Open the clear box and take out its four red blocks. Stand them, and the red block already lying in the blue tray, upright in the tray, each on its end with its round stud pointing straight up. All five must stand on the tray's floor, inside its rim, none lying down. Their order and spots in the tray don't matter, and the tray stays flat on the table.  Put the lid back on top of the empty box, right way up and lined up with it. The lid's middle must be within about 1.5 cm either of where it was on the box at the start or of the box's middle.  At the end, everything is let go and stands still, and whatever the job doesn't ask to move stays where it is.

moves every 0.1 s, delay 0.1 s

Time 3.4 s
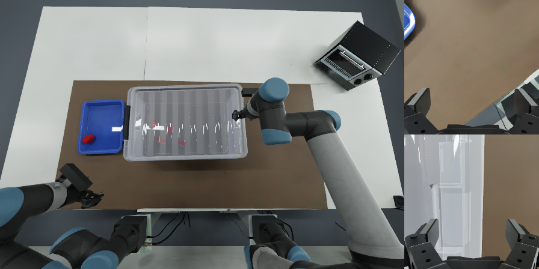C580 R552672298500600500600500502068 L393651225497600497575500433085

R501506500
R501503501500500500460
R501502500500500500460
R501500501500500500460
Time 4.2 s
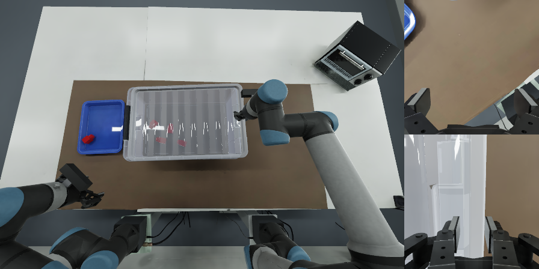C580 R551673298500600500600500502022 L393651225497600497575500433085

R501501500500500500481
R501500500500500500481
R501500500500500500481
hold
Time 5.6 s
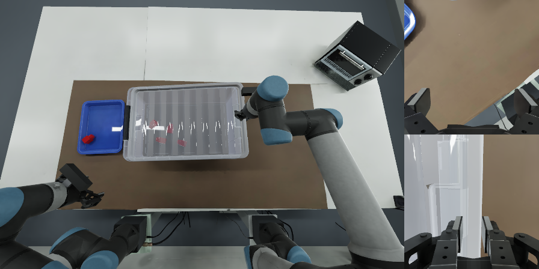C580 R552668298504600499600496502020 L393651225497600497575500433085

R500480500501500497490
R500485500
R499490501
R499494501
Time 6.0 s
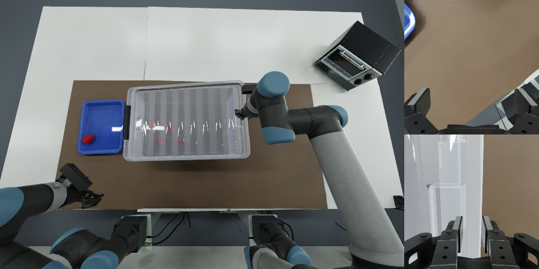C580 R552663297507600499600493502020 L393651225497600497575500433085

R499494501
R500495501
R500495501
R500496500
R500497500
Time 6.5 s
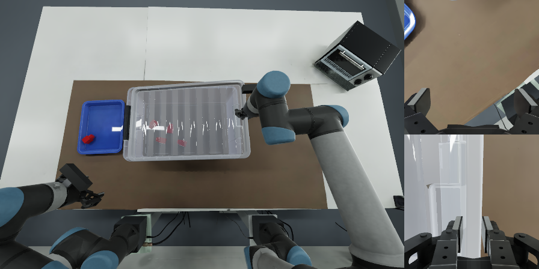C580 R552663298507600499600493502020 L393651225497600497575500433085

R500498500
hold
hold
R515499503
R554499507
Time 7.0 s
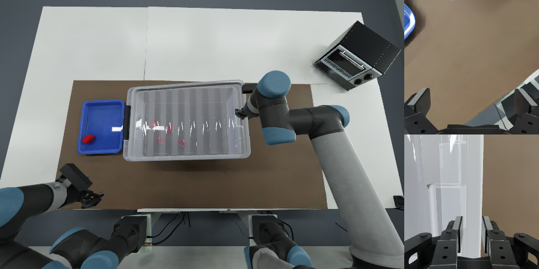C580 R552662298507600500600493502019 L393651225497600497575500433085

R601500509
R630501504
R625501496
R590501492
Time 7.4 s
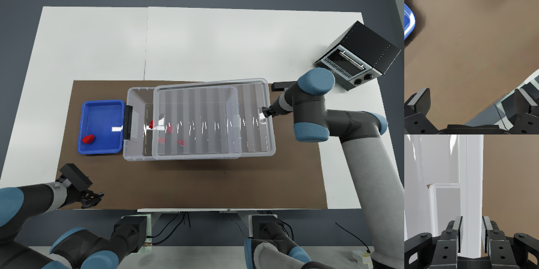C580 R586662299507600500600493502019 L393651225497600497575500433085

R544501494
R512502497
R501502499
R501502499
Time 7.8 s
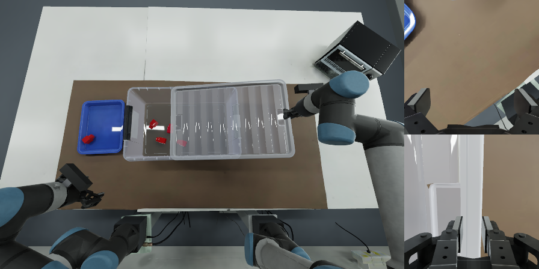C580 R603662298507600500600493502019 L393651225497600497575500433085

R501502499
R501502499
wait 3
R515500502
R552500507
R598500510
R628501507
R626502499
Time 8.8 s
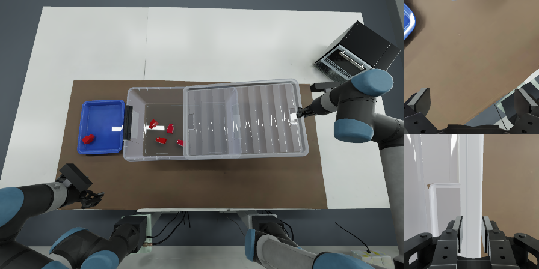C580 R625661299507600500600493502019 L393651225497600497575500433085

R591502495
R544502496
R511502500
R501503501
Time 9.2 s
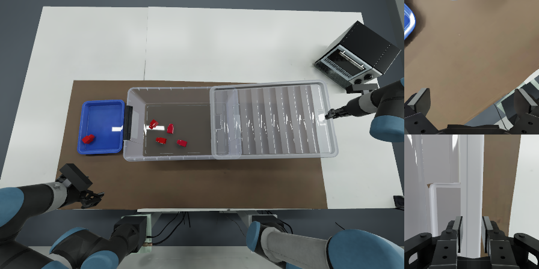C580 R654661298507600500600493502019 L393651225497600497575500433085

R501502501
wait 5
L498501504500501501500
L492506516500502504500
L483512533499505508500
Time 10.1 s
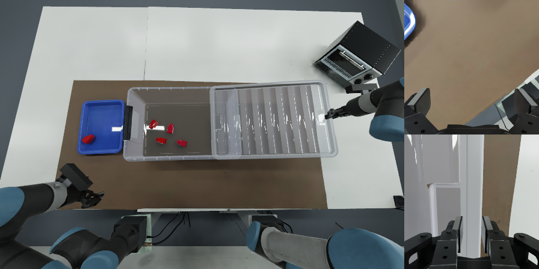C580 R654662298507600500600493502019 L393651225496600496574500433085

L472520551499507511500
L461527563497510514500
L450536570495511516500
L440545573492513518500
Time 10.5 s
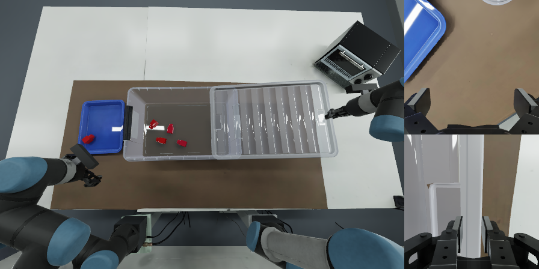C580 R654662298507600500600493502019 L382659243481598495567509426085

L431554571490514518500
L425561565488514518500
L422565556487513517500
L423566545486512515500
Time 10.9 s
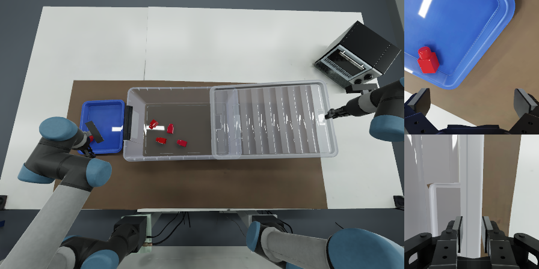C580 R654662298507600500600493502019 L358680268458590488550512414085

L428563534486511512500
L438555523486509510500
L452544515489507508500
L470528508493504505500
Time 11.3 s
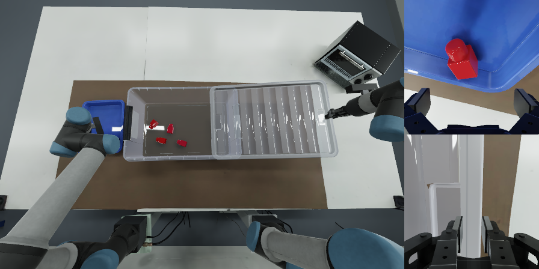C580 R654662298507600500600493502019 L333702280442579479537503407085

L487512504498502502500
L496502502
L499500502
L499499502
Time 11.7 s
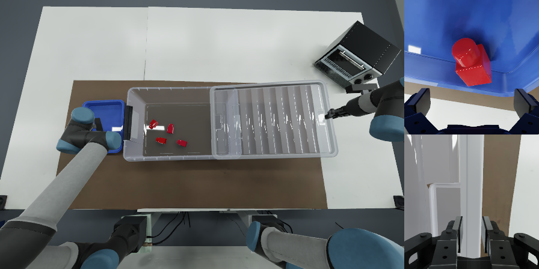C580 R654662298507600500600493502019 L328707281439576478535500406085

L500499502
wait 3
L501506501500500500485
L502512501500499500485
L503514501500499500485
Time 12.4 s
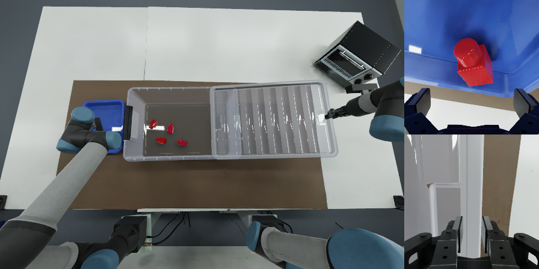C580 R654662298507600500600493502019 L328707281439576478535500406078

L503514500500499499484
L504514501500499499485
L504515500499499500486
L503510500
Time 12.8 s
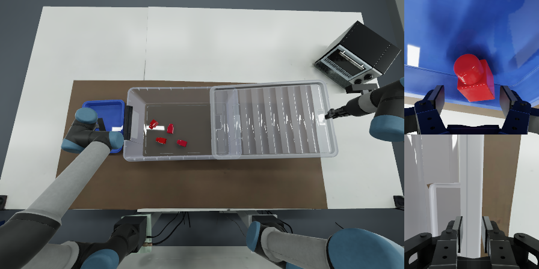C580 R654662298507600500600493502019 L329712282440577477536500407056

L501508500
L501507500
L501508500
L501506499
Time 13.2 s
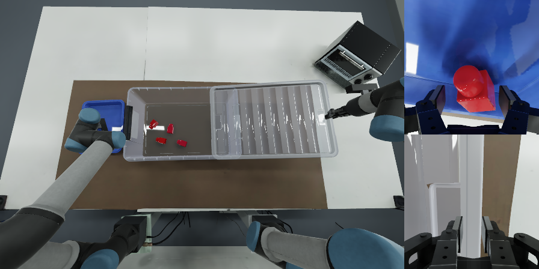C580 R654662298507600500600493502019 L329715282440576477536500407055

L501504499
L501503498
L501502498500500499460
L501502499500500499460
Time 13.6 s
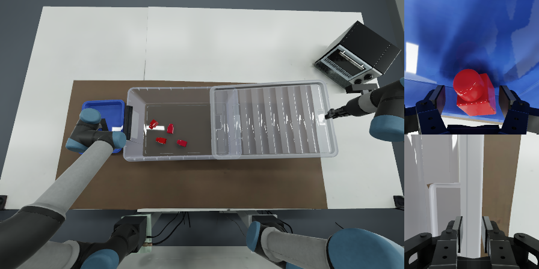C580 R654662298507600500600493502019 L329716282440576477536500407055

L501501499500500500460
L500501499500500500460
L500501499500500500470
L500500500500500500470
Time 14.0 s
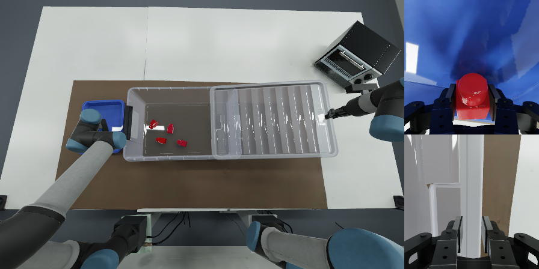C580 R654662298507600500600493502019 L329716282440577477536500407031

L500500499500500500470
hold
hold
hold
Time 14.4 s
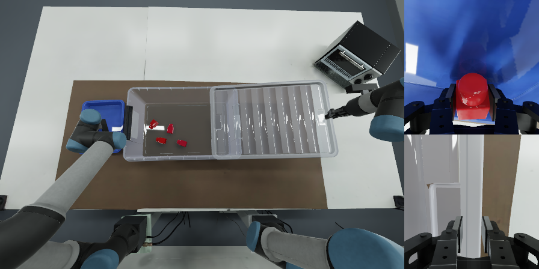C580 R654662298507600500600493502019 L329716282440577477536500407031

hold
L500493501
L500487501
L500482501
L500482500
